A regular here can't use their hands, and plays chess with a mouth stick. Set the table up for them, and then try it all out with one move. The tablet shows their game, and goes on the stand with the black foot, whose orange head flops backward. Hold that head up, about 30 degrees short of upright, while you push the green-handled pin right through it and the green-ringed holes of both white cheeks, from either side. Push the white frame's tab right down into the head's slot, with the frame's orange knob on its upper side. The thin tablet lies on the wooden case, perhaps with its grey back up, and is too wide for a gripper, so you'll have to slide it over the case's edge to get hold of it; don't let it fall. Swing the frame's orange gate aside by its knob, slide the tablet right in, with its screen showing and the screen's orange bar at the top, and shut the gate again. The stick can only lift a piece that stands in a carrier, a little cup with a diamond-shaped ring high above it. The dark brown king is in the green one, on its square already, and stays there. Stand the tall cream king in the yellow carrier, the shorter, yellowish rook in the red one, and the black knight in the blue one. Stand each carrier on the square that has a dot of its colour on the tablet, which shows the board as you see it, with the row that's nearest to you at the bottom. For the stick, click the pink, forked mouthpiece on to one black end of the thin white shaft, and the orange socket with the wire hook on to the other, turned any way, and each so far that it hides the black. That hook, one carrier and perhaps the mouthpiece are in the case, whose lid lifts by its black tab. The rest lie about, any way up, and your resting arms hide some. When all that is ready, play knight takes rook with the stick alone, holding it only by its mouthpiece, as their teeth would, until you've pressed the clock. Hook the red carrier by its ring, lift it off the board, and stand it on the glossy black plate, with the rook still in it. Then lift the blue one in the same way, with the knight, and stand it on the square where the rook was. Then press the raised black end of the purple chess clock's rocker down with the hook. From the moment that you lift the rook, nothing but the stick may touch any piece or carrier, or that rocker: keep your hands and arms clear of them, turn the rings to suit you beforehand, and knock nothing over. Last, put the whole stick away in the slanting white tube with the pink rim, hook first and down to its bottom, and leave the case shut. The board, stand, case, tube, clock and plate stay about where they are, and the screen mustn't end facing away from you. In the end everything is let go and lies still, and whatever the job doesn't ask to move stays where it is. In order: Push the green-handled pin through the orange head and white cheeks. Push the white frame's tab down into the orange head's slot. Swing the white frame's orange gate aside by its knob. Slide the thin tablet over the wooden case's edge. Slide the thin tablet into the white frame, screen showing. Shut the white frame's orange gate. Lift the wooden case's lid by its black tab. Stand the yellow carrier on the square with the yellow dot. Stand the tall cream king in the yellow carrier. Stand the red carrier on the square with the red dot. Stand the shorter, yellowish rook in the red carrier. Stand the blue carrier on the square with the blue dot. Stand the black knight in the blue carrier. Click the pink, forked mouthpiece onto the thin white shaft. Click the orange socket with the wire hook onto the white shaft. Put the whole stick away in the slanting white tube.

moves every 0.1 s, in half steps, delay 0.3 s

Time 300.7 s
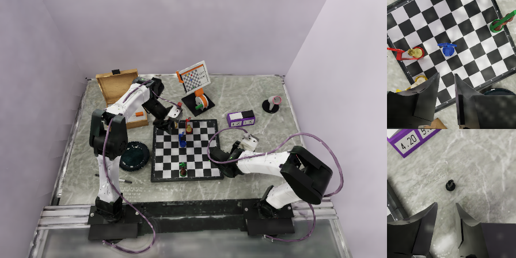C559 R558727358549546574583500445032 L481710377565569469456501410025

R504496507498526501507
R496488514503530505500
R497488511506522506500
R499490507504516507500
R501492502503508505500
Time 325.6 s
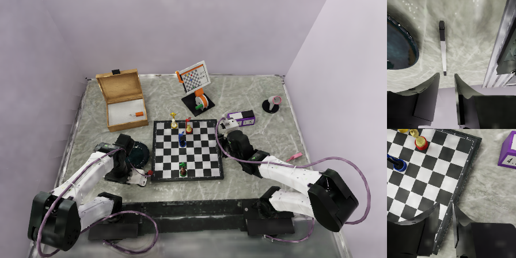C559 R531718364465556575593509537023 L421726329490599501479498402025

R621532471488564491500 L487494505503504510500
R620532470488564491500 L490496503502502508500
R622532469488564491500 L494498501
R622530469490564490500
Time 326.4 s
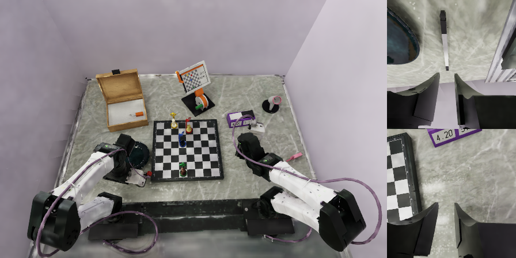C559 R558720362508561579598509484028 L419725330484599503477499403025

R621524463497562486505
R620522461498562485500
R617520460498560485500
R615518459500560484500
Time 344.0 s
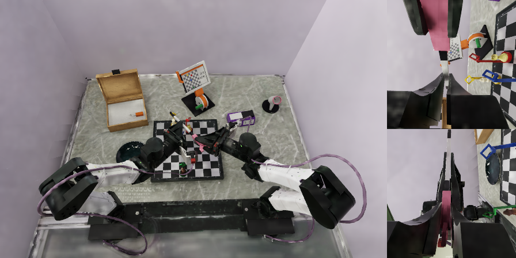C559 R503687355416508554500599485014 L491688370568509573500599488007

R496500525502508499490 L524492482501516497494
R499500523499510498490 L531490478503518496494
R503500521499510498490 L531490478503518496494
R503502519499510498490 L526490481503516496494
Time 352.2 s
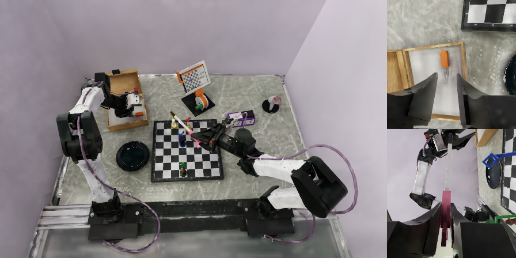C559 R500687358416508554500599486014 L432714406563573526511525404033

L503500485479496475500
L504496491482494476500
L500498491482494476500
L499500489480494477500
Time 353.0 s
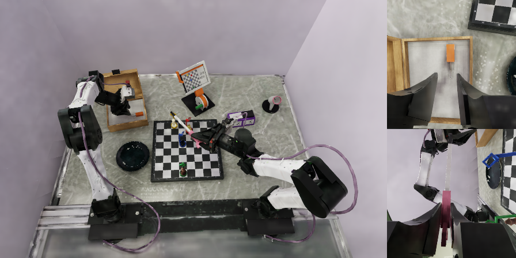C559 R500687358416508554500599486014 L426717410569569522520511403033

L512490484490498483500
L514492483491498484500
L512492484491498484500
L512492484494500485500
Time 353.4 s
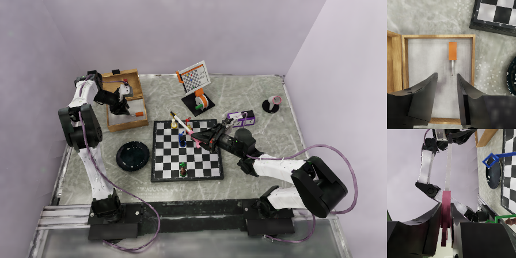C559 R500687358416508554500599486014 L425717411570568521522507403033

L510494485495500487500
L506496490497500490500
L504500495
L503502496
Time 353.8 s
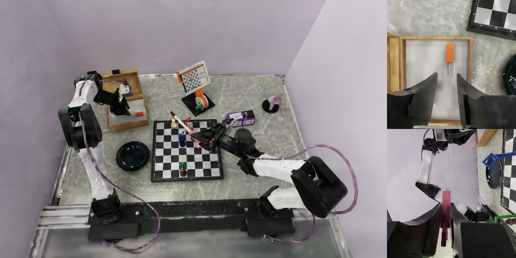C559 R500687358416508554500599486014 L426717410573566520523504403033

L502504499
hold
hold
hold
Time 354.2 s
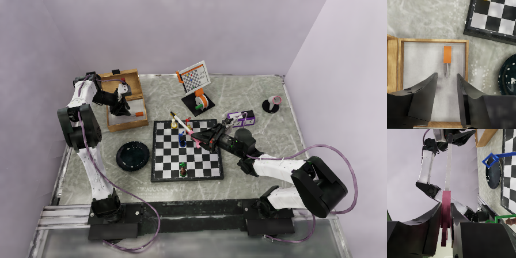C559 R500687358416508554500599486014 L427716409575563519523502403033

hold
L516516505
L533528509499502503500
L543536511
L537530514
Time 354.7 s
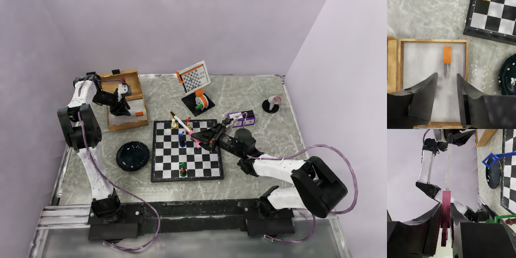C559 R500687358416508554500599486014 L427716409575563519523502403033

L537528514
L527524512
L524524510
L518518508
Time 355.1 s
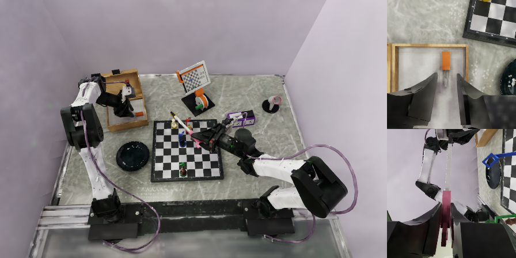C559 R500687358416508554500599486014 L431720409576563518522502402033

L519516510
L518516508
L520520507499500503500
L522522506
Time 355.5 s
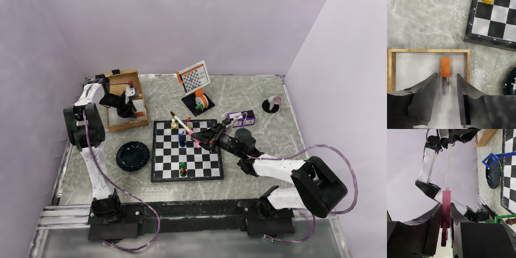C559 R500687358416508554500599486014 L433722410576563518522502402033

L522520506
L516516505
L513512502
L508510502
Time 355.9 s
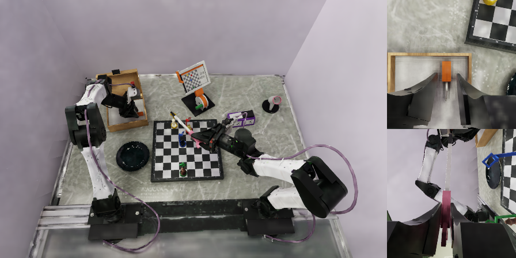C559 R500687358416508554500599486014 L435723411576563518522502402033

L508510502
L508508502
L508508502
L507508501
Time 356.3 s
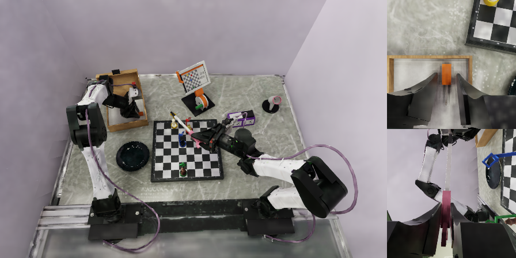C559 R500687358416508554500599486014 L436724411576563518522502402033

L503506501
L498504501
L494502501
L494502501501500502468
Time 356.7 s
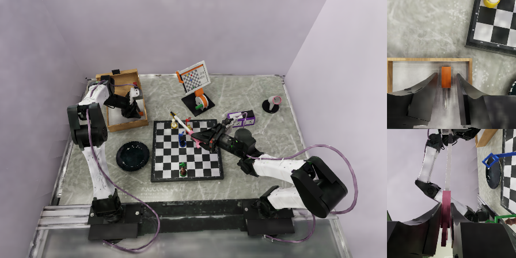C559 R500687358416508554500599486014 L437725411576563518522501402033

L496500500501500502467
L496500500501500502478
L497500499501500502486
L497500499501500502486
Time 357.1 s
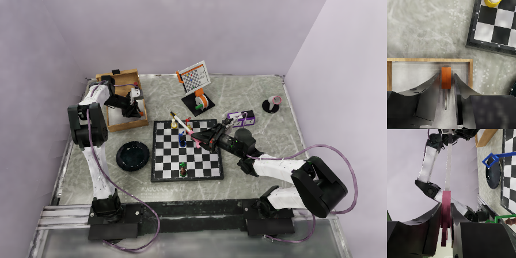C559 R500687358416508554500599486014 L437725412575563518522501402019

L497500499501500502486
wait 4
R504488511494490501490 L497488499
R507476521488480502490 L497476499
R507462528484470504490 L499446498503500501490
R500448525482460508490 L501416497
R492462502485464506490 L501416497
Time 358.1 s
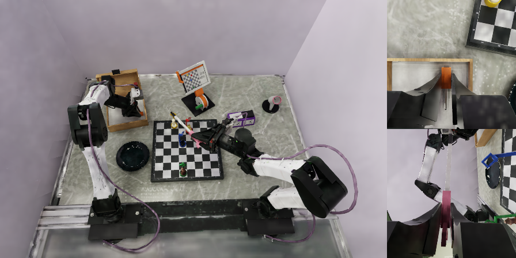C559 R501687359416509553501599485014 L437725412575563518522502402015

R493468495481460506490 L508398493519502494490
R494470494478458505490 L512392484535504490490
R498458505476454506490 L522394474544508485490
R503452514476454506490 L531398478556512481490
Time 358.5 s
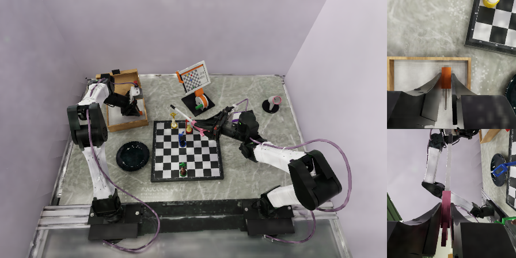C559 R502681367410510543501598480014 L436722411574565518522501402015

R505452509474454507490 L536404491563514477490
R504454503472452507490 L537412493564514476490
R502470492476462506490 L537410496565516477490
R501482486481474503490 L537406497567518477490
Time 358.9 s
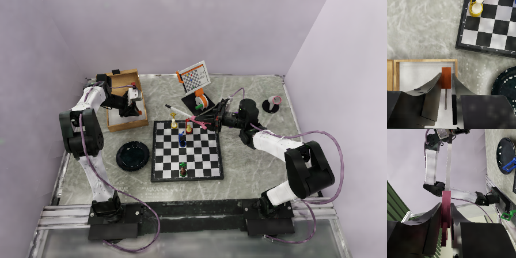C559 R502676370404510526502596472014 L439713404575561524520513403015

R503492480487484501490 L537400497570520477490
R501492486491490500490 L537402493570522477490
R502492492494492501490 L540404489568524478490
R499490494496494500490 L542402486566526479490
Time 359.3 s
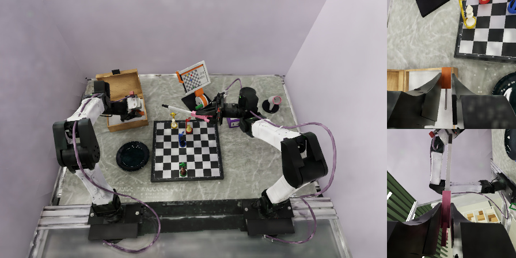C559 R503672372401509512504594465014 L443708399580550533517533407015

R500490496 L541402484567526481490
R499492498 L541402479567528481490
L542404477566528484490
L541404475566530484490
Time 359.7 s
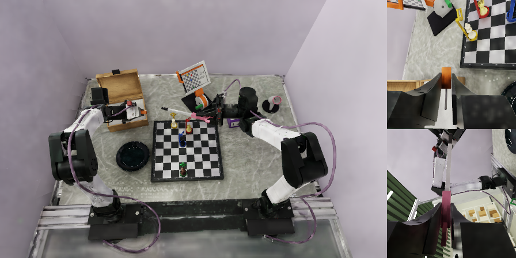C559 R503672370401509508505593463014 L447701395585537538513554417015

L540406473566530486490
L540408469564532487490
L542412468560532489490
L541418466556530490490
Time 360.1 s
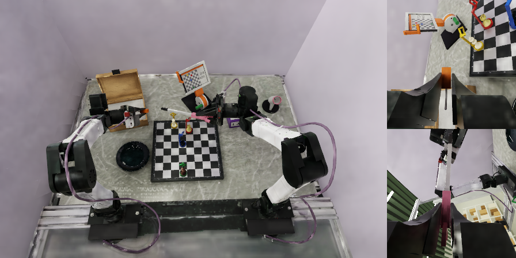C559 R503672370401509507506592462014 L450694391589524539511572432015

L540426469550528491490
L531438474537522493490
L530444479527518494490
L528452480520516496490
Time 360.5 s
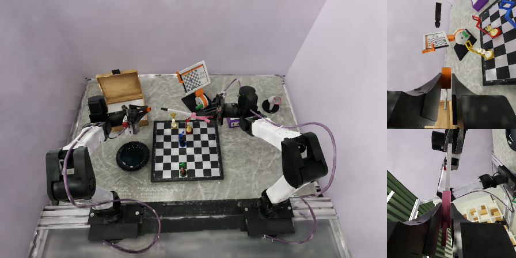C559 R503672370401509507506592461014 L454687388593512535508586449015

L530460479513514495490
L530466479511514496490
L528468480509512495490
L526468481509510495490
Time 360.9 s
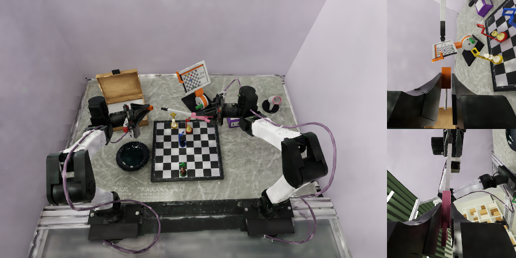C559 R503672370401509507506592462014 L456683386594508532506591460015

L521470484507508496490
L515472490505508497490
L509474495505506497490
L507476496503506498490
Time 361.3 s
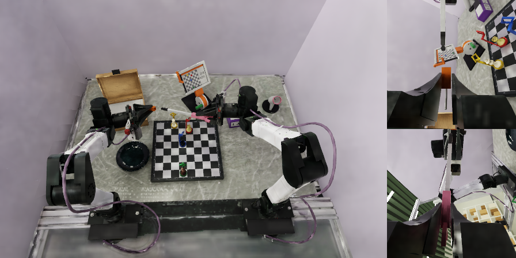C559 R503672370401509507506592462014 L460682384595506530506592462015

L507476496503506498490
L507478496503506498490
L507478496503506498490
L507478496503506498490
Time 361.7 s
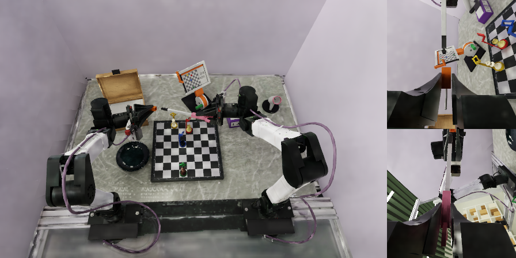C559 R503672370401509507506592462014 L460681384596506529506592462015

L505480497504504500490
L502484499
L500492500
hold
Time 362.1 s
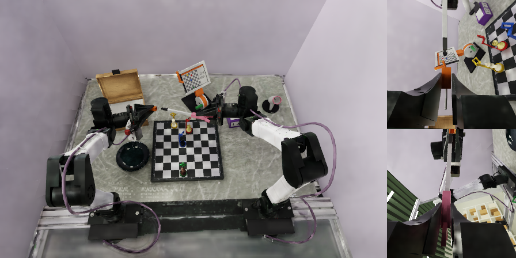C559 R503672370401509507506592462014 L461680383596505528506592462015

L500508500
L498508501
L498506501
L499504503
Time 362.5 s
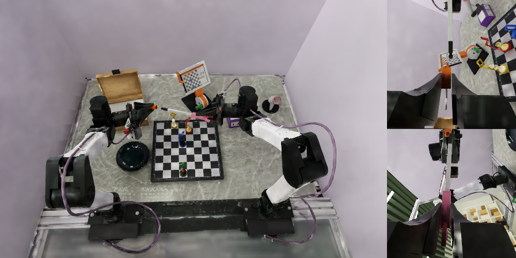C559 R503672370401509507506592462014 L461678383596504527506593464015

L499504503
hold
hold
hold
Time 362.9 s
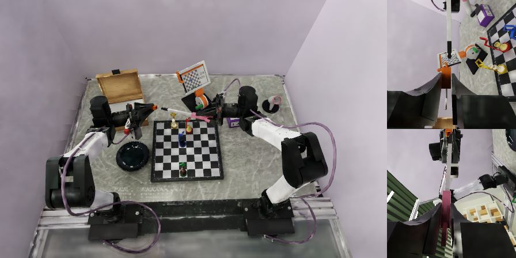C559 R503672370401509507506592462014 L461678383596505527506593464015

hold
L505504502499502498490
L511506503500504496490
L514506504500506496490
L517508502501508493490
L518508499498510492490
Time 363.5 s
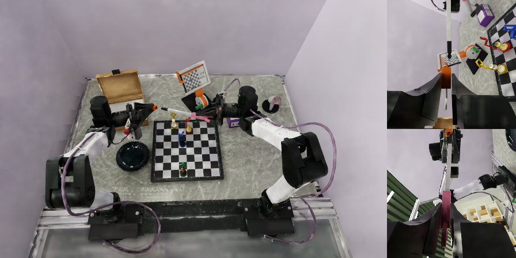C559 R503672370401509507506592462014 L461678383596504527506593464015

L518508495498510492490
L514510492497508495490
L508510489498506497490
L503510489
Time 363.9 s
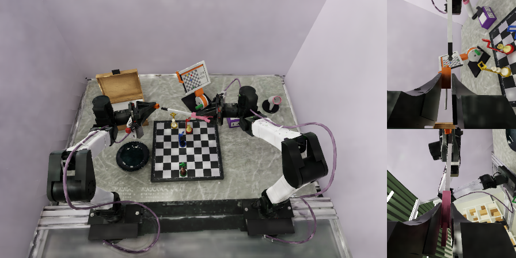C559 R503672370401509507506592462014 L463678385597502524507594465015

L501514490495502498490
L502516492493502499490
L501518493492500498490
L501516493493500499490
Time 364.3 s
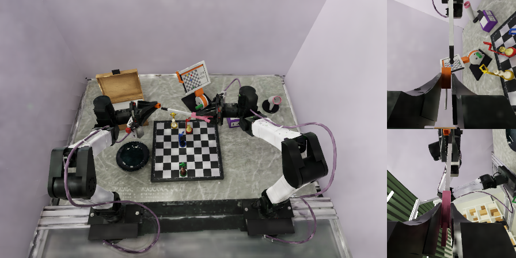C559 R503671370401509507506592462014 L464677385598500522507594467015

L502512495
hold
hold
hold
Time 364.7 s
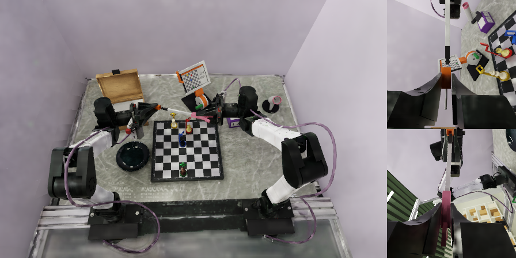C559 R503671370401509507506592462014 L464679384598500521508593465015

L505500497
L510498497
L515496494502500499490
L517494493
L518492495
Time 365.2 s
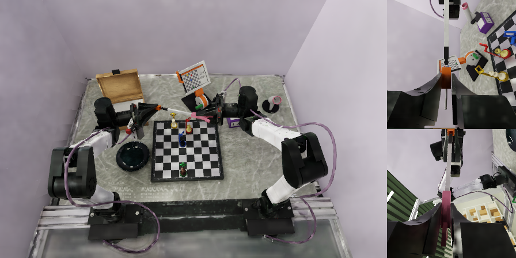C559 R503671370401509507506592462014 L465680384598500521507593464015

L524490489
L530488484
L534486479
R495502498 L535486476500504500490
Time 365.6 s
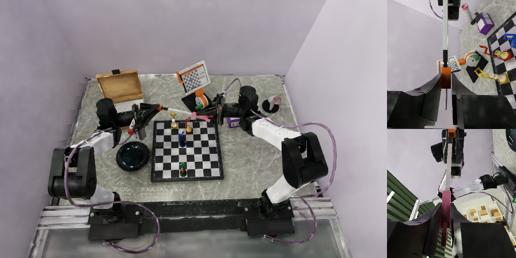C559 R503671370401509508505592461014 L467680383598500522508593464015

R491504500 L529486477502504499490
R489508504500504500490 L528484473502510499490
R488510507497504499490 L530484467503516498490
R488510507 L525484468503516498490
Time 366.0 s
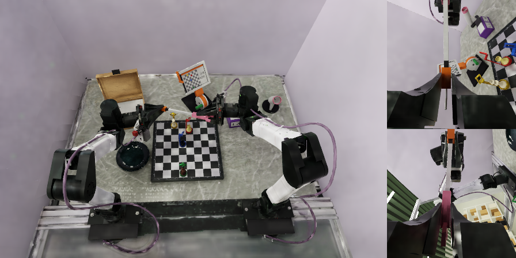C559 R503672370401509507506592461014 L471679382598500521507593465015

R488512507 L524486469503516498490
R488512507 L524486469504516500490
R488512507 L522486470506516499490
R490512506 L523486471506516499490
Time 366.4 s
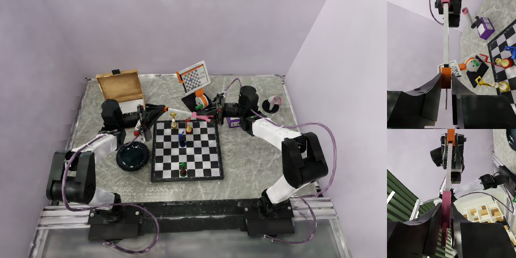C559 R503671370401509507505592461014 L472678381598500521508593464015

R492510507 L519488476504512500490
R494510506 L514490481504510500490
R496508505 L510494485503506501490
R498508505499502498490 L507496487
R499508503 L502500492500502500490
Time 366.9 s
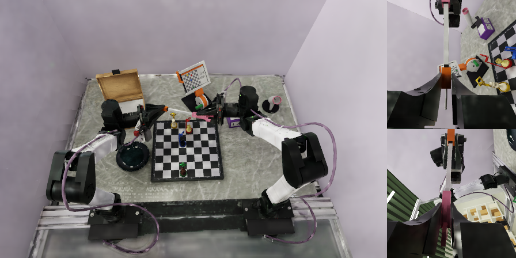C559 R503671370401509507505592462014 L472678381598500521508593465015

R500506500500500500490 L501500497500500500490
R500506500
R500506500
R500506500
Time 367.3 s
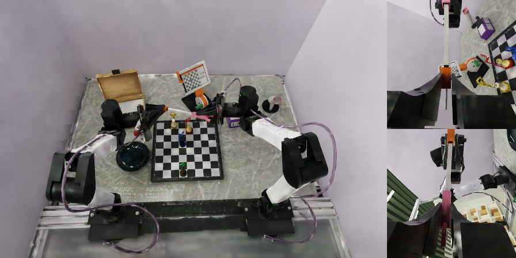C559 R503671370401508507505592462014 L472677381598500521508593465015

R500506500
R500506500
R500506500
R501506502
R501506502
R501506502 L499504498
R501506502
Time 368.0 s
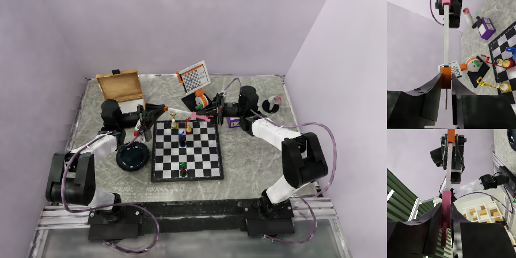C559 R503671370401508507505593462014 L472677381598500521508593465015

R501506502
R499504503
R499504503
R497506502 L511498491503502498490
R494506501497502499490 L521494484506506499490
R492510507496504497490 L528490476508512498490
R490510510496506497490 L532482471508518498490
R490508510496508497490 L529482470508518498490
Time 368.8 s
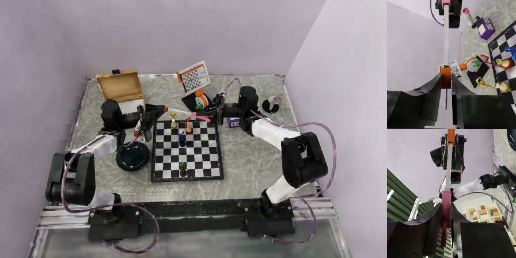C559 R503671370401508507505592462014 L472678380598500522508593465015

R490508510496508497490 L527482471508518498490
R490510510496506497490 L527484471508518498490
R490510510496506497490 L527484471506518499490
R490510510496506497490 L527484471506518499490
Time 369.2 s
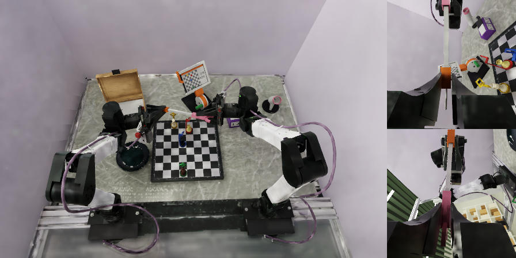C559 R503672370401508507505592462014 L473678380598499522508594466015

R490510510495506496490 L527484471506518499490
R490510510495508496490 L527484471506518499490
R490510510495506496490 L527486471506518499490
R490510510495506496490 L527484471506518499490
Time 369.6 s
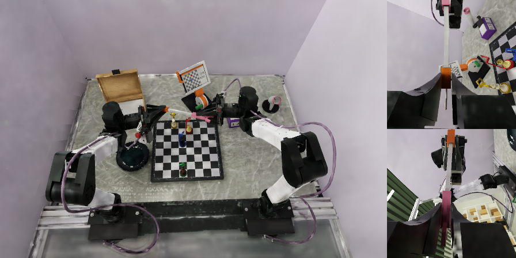C559 R503671370401508507505592462014 L473678380597499522509594467015

R494508510496506497490 L521486477504514500490
R496508509496506497490 L517488481504512500490
R498506508496504497490 L515490485504510500490
R498504508 L512492489503508498490
R498504505499504498490 L508492493502504499490
R499502503499502498490 L503494498502502499490
R499500503 L503496498
L503496498
L503496498
L503496498
L503496498
L503496498
L503496498
L503496498
L503496498
L502496499
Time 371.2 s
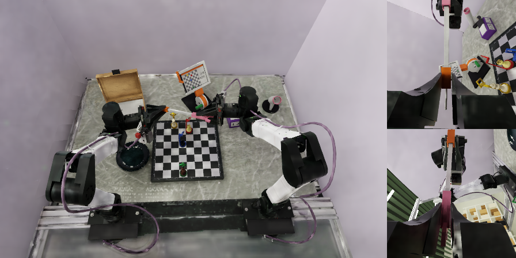C559 R503671370401508507505592462014 L473677380597499522509594466015

L502496499
L502494499
L502494499
L502494499
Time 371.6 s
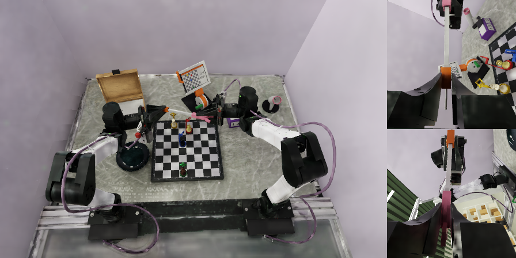C559 R503672370401508507505592462014 L473678380598499522509594466015

L502494499
L502494499
L502496499
L502496499
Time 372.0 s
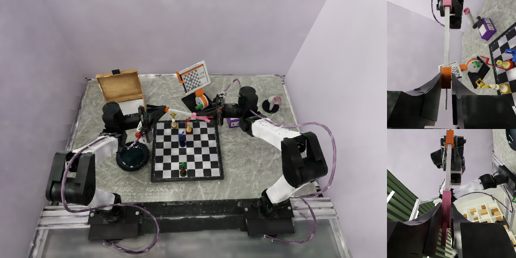C559 R503672370401509507505592461014 L473678380598499522509594466015

hold
R500502500 L500500500500500500490
L497504499498500501490
R500504500500500500520 L497502499
R500504500500500500520 L497504499
R500504500500500500519 L500502500
R505502488498492501500 L481504520497488499490
R506500483499488503500 L469504535496478500490
